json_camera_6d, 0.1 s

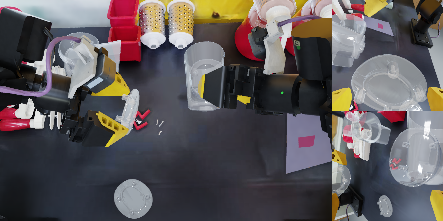R 93 -35 594, -72 -9 68, 68 5 73, 92. L -73 -2 583, 90 25 37, 4 79 -61, 74. Camera 726, 0 -37 -93
{"right": {"position": [0.093, -0.035, 0.594], "rotation": [0.103, -0.994, -0.028, 0.681, 0.050, 0.730], "gripper": 0.092}, "left": {"position": [-0.073, -0.002, 0.583], "rotation": [0.441, -0.563, -0.699, 0.037, 0.789, -0.613], "gripper": 0.074}}

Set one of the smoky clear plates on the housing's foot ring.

{"right": {"position": [0.083, -0.038, 0.551], "rotation": [0.148, -0.983, -0.113, 0.427, -0.040, 0.903], "gripper": 0.093}, "left": {"position": [-0.037, -0.024, 0.536], "rotation": [0.154, -0.621, -0.769, 0.000, 0.778, -0.629], "gripper": 0.058}}
